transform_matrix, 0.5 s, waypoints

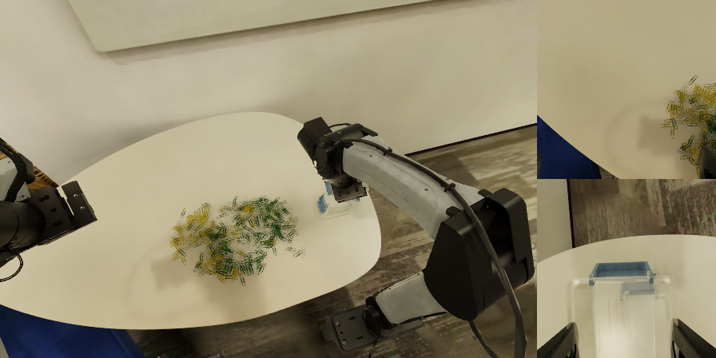R 297 -269 132, 17 -54 -83, -96 8 -25, 57. L 267 312 301, 44 14 -89, 29 -96 0, 98. Camera 12 27 701, 52 -14 -84, -27 -96 0
right matrix: -0.204 -0.965 0.167 0.297 -0.838 0.084 -0.539 -0.269 0.506 -0.250 -0.826 0.132; gripper: 0.057
left matrix: 0.848 0.294 0.440 0.267 0.261 -0.956 0.135 0.312 0.460 0.000 -0.888 0.301; gripper: 0.098

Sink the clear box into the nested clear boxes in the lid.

right matrix: -0.136 -0.978 0.156 0.297 -0.843 0.032 -0.536 -0.258 0.520 -0.204 -0.829 0.119; gripper: 0.053
left matrix: 0.849 0.294 0.439 0.267 0.261 -0.956 0.136 0.312 0.460 -0.001 -0.888 0.301
